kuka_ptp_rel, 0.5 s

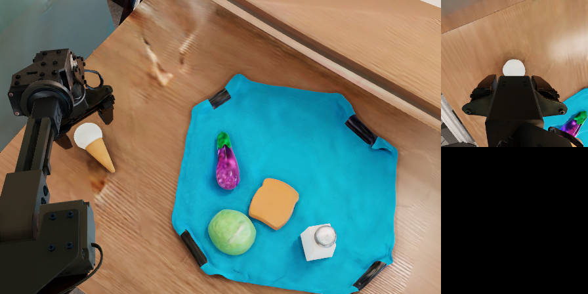R joints 45 13 15 0 60 -29, 229 235 61, 0 2 -100, 96 -28 -1, 56. Camera 85 -104 754, 31 24 -92, 61 -79 0

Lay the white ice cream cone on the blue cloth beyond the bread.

PTP_REL {A1 0.09, A2 4.50, A3 1.55, A4 0.07, A5 -6.07, A6 0.13}
GRIP(56.0)
